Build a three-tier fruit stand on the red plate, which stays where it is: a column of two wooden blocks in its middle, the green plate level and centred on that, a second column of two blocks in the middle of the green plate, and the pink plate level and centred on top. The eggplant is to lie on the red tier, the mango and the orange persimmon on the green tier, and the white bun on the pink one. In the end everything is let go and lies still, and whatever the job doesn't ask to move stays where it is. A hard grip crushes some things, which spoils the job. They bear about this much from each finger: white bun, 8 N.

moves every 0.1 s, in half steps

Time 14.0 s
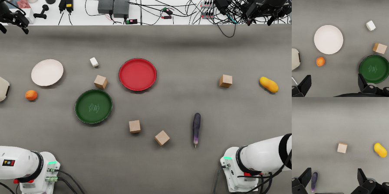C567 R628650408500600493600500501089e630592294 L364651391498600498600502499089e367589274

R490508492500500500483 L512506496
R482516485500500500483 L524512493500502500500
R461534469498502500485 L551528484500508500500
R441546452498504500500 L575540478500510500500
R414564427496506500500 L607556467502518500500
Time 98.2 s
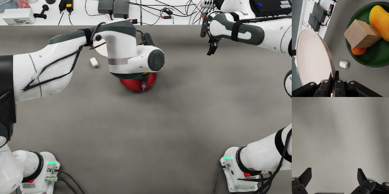C567 R595710421499600499524502597089e624600312 L475677388461570560544571445007e401600289

R504492506 L648516495490514508494
R504494504 L624524500492510508494
R506496504 L606528501494508508494
R504498504 L570536506494504508494
R504500502 L542542509494504506494
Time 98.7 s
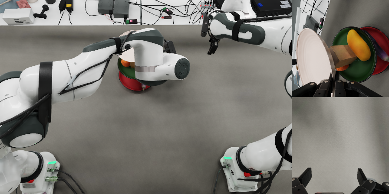C567 R595709421499600500524501597089e624600312 L500685385465571560540570441007e417614294

L516534513496502506494
L502524512496502506494
L498506510
L498496510
L496490510
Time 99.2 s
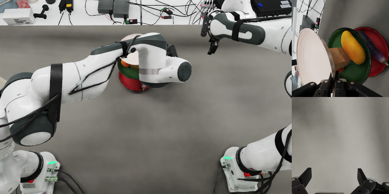C567 R595709421499600500524501597089e624600312 L502691386464572560538570440007e420617296

L496488508
L496490508
L496490508
L496492508
L494494506
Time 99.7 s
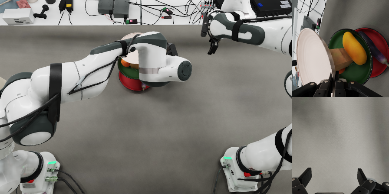C567 R596709422500600500523500597089e624600312 L502689387464571560538570440007e420617296

L494498502
hold
hold
hold
hold
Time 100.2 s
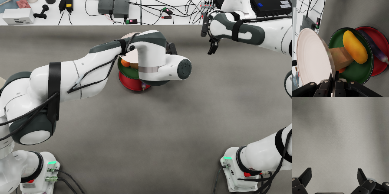C567 R596709422500600500523500597089e624600312 L501689387463572559537570439007e420618297

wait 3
L500508502
L500516500
L500522500
L500526500
L500522500502500500494
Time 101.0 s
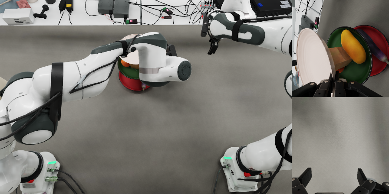C567 R596709422500600500523500597089e624600312 L501692387462572559536570438007e421618297

L502518500
L502512498
L504506498
L504504498504500496494
L504502498504500496494
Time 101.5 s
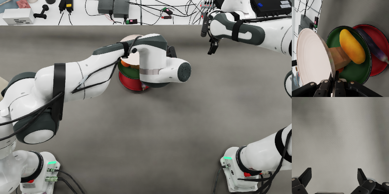C567 R596709422500600500524500597089e624600312 L501694387462571559535570438007e421619297

L504502498504498494494
L504502496504498494494
L502504496
L500502496
L498502496
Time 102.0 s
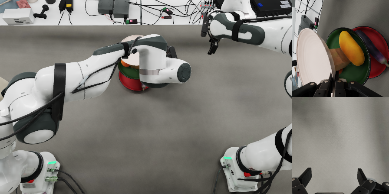C567 R596709422500600500524500597089e624600312 L502694387463571560537570439007e421619297

L496498498
L496496498500500500540
L496496498500500500540
L496496498500500500540
L496496498500500500532
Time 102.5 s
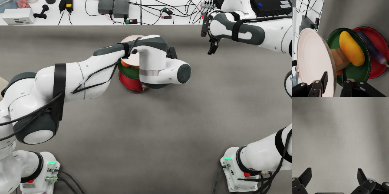C567 R596709422500600500524500597089e624600312 L502694387463571560537571440039e421619297

L496498498498500500520
L496498498498500500507
hold
hold
L506494488
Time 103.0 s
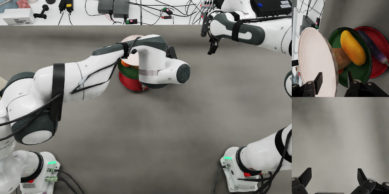C567 R596709422500600500524500597089e624600312 L501693387463570561537571440052e420618297

L511484480
L501462462
L488442448
L430438446492486498526
L378444450488474494526
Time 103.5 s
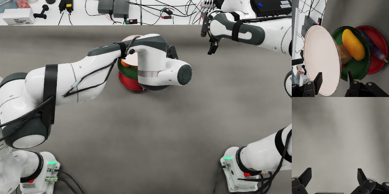C567 R596709422500600500524500597089e624600312 L499686381463571560539570440060e417613294

L333460465482460485525
L307474478481450481512
L298492496479440473500
L304506508481436469500
L327528527483432465500
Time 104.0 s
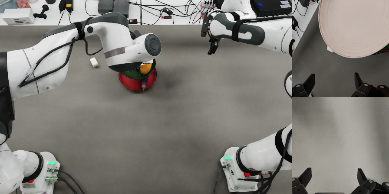C567 R596709422500600500524500597089e624600312 L464681381456582537567557452078e399600290

L349542539487432462500
L376558554491430460500
L396568567493430460500
L416576577497430460500
L429582588501432460500
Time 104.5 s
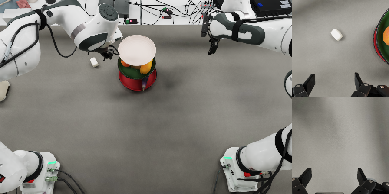C567 R596709422500600500524500597089e624600312 L437692394467593515593535489078e389597293

L439590600505432462500
L444600610507430462500
L450616610509434464500
L457628609511438468500
L471636591511446474500
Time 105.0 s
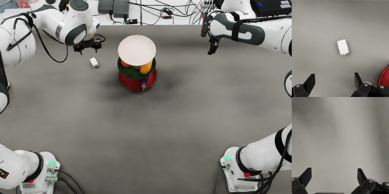C567 R596709422500600500524500597089e624600312 L422708411482598511595514530078e386601302

L484636574511454478500
L502628550509466482500
L513618532506474486500
L519598521504484490500
L520582515502490492500
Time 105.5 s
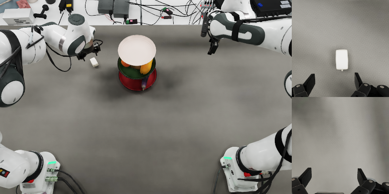C567 R596709422500600500524500597089e624600312 L417732419489598515585502552078e388609313

L520562513500494494500
L518546513
L518530513
L518520513
L518514513
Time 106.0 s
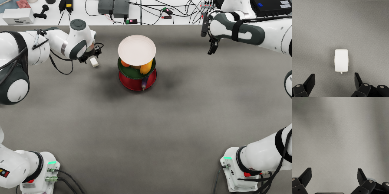C567 R596709422500600500524500597089e624600312 L417738419489598515584501554078e389611315

L518512513
L518512513
L516510513
L514508510
L508504506
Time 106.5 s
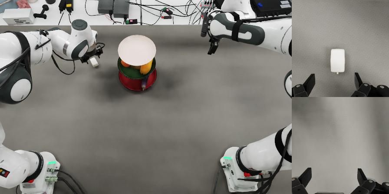C567 R596709422500600500524500597089e624600312 L420740421491598515584500554078e390613317

hold
L498496500
L496494498
L496496496
L494496494
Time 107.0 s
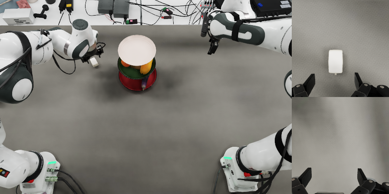C567 R596709422500600500524500597089e624600312 L420740422491598515584499554078e390613317

L496498494
L496498494
L498496494
L498496494
L500496496
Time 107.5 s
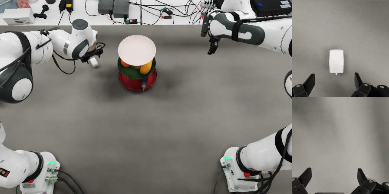C567 R596709422500600500524500597089e624600312 L420740421491598515584500554078e390613317

L500496496
L498496496
L498496498
L498496498
L498496498
L498498496
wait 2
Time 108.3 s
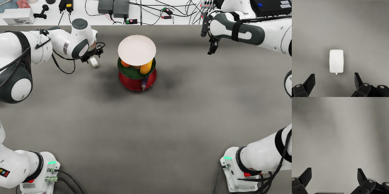C567 R595709422500600500524500597089e624600312 L420740421491598515584500554078e389613317

L498502496
L498514502500502500500
L498526510
L493552522500506500500
L493578534502508500500
L493594538502506498500
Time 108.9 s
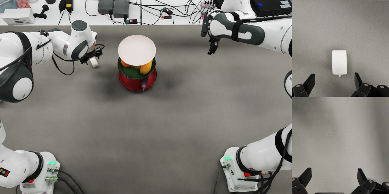C567 R595709422500600500524500597089e624600312 L417744421490599513586501551078e389615319

L495600542
L499584540
L505566538
L509542534
L513524532
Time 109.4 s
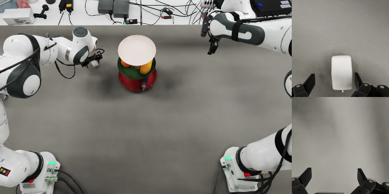C567 R595709422500600500524500597089e624600312 L415755422491599513586502551078e390621324

L513516528
L511512528
L511514524
L509516524
L509516520504500500460
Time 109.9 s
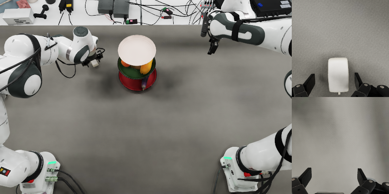C567 R595709422500600500524500597089e624600312 L416756424491599514586501551077e390622325

L505516516502500500460
L504510510502500500460
L502504504500500500472
L500498502500500500488
L498494498
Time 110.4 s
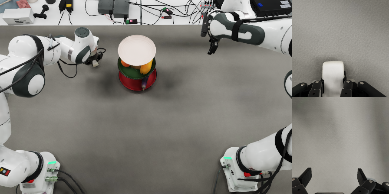C567 R595709422500600500524500597089e624600312 L417758426491599515586500550032e391624326

L498494496
L498496496
L498496496
L498496496
L498496496
L498496496
L498482496
L498470496
L498438494
L496412494
L500376490498506502500
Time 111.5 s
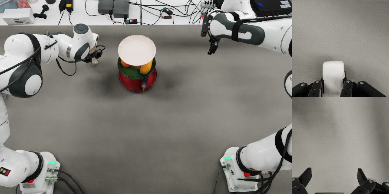C567 R595709422500600500524500597089e624600312 L417750428492598515586500550032e390621324

L504350486498510502500
L519332479498514500500
L531326473498516500500
L547330467498520500500
L557336466498522500500
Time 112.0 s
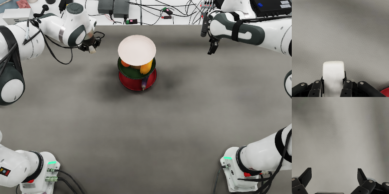C567 R595709422500600500524500597089e624600312 L422719426493598516591499542032e387609313

L573348464500524502500
L583356467500524502500
L595364467500526502500
L601368467500526502500
L611378468500526502500
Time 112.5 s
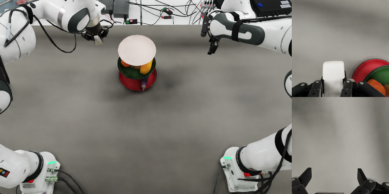C567 R595709422500600500524500597089e624600312 L440691419496598517597499525032e387602304

L617384468500526502500
L631408466500524502500
L643428465500522502500
L649468469500520502500
L651504475500518504500
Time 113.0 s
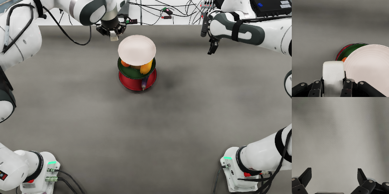C567 R595709422500600500524500597089e624600312 L466673409501599517600498509032e393603302

L639538486500512504500
L624556494502508506500
L598564503502502506500
L578566506504498506500
L548562516506494506500
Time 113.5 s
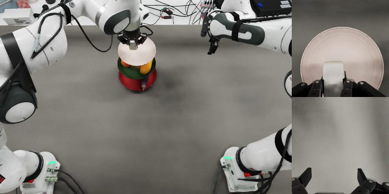C567 R595709422500600500524500597089e624600312 L488683402503599513600498499032e403611307

L525558521508492506500
L511544524510492504500
L503534524510492504500
L499522522510492504500
L497514520510492504500
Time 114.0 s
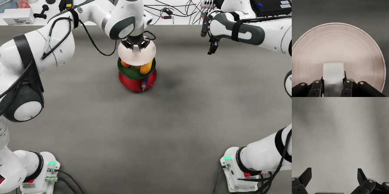C567 R595709422500600500524500597089e624600312 L491690403502599513600498499032e405614309

L497510520510492504500
L495508520510492506500
L495508520510492506500
L495508518510492506500
L500508514508494504500
L504506508506496502500
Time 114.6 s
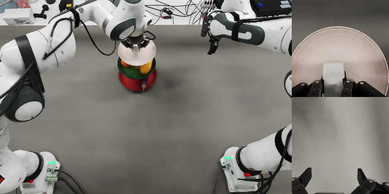C567 R595709422500600500524500597089e624600312 L490691405500599516600500502032e405614309

L504504504
hold
hold
L498498502
L498498502
L498498502
L498498502
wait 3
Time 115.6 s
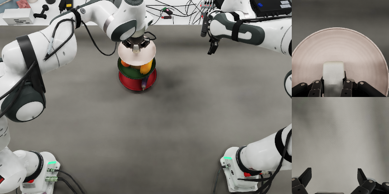C567 R596709422500600500524500597089e624600312 L490692405499598517600500503032e406615309

hold
L502504498
L504508498
L504512496
L506516496
L504516496
L502516498
L500512498
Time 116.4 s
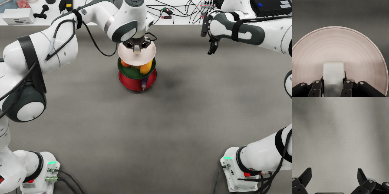C567 R596709422500600500524500597089e624600312 L491693405499598517600500502032e406615309

L498510498
L498508498
L498508498
L498508498500498500532
L500506498500498500532
L500504498500500500531
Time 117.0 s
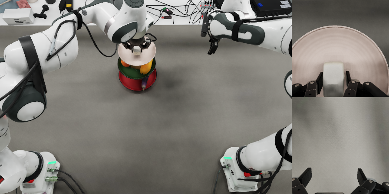C567 R596709422500600500524500597089e624600312 L491694405499598517600500503053e406615309

L500500498500500500518
L500500500500500500505
L498498500
L498486500
L498472500
L492442490
L485414482
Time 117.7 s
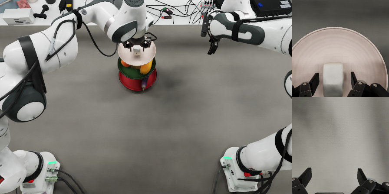C567 R596709422500600500524500597089e624600312 L491691405500598518600499503064e406614308

L458396451492500502525
L436386424486500502525
L421398401478502499524
L413414389472502497511
L413438389472506497500
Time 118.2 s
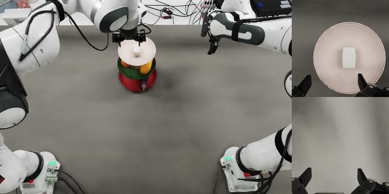C567 R596709422500600500524500597089e624600312 L483674397498599514600501506089e400606302

L421454395472506495500
L437468406476508495500
L449474416480508495500
L462480431484508495500
L472482441486508496500
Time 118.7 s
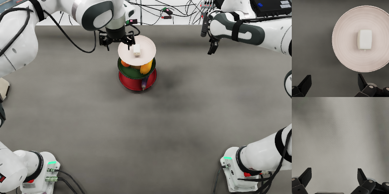C567 R596709422500600500524500597089e624600312 L471667385498600505600502506089e392598293

L481488453488508496500
L489490462490508494500
L495492468490508494500
L499492472490508494500
L499492474490508494500
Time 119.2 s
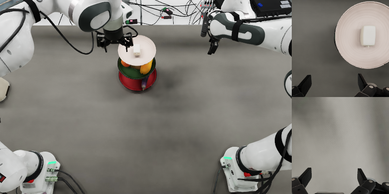C567 R596709422500600500524500597089e624600312 L469667382498600503600502506089e390597291

L501490474492508494500
L497492478494506496500
L495492484496504498500
L496496490
L498498496
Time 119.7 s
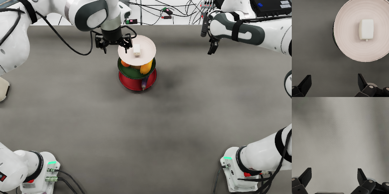C567 R596709422500600500524500597089e624600312 L469666379500600500600500503089e389596290

hold
L502504502
L502502502
L504502504
L504500504
L504500504
L504500504
L504500504
L504500504
L504500504
L504500504
L504500504
L504500504
L504500504
L504500504
L504500504
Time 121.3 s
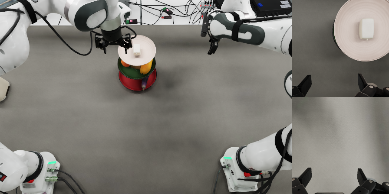C567 R596709422500600500524500597089e624600312 L469666379500600500600500503089e388596290

L502502502
hold
hold
hold
hold
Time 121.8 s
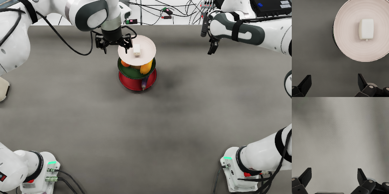C567 R596709422500600500524500597089e624600312 L469666379500600500600500503089e389596291

hold
hold
hold
hold
hold
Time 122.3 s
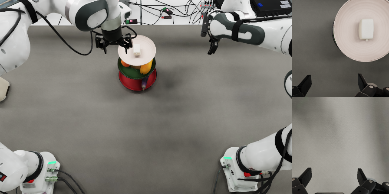C567 R596709422500600500524500597089e624600312 L469666379500600500600500503089e389596291

done
